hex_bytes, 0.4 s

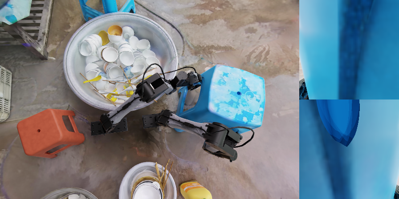R 568 859 63, 70 11 71, 72 -6 -69, 66. L 395 850 387, 97 12 19, 18 9 -98, 66. Camera 1129, 6 96 28, 100 -6 0

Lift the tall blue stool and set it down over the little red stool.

80381B8017E58007EFF048017F280380C7FE7FAF8E
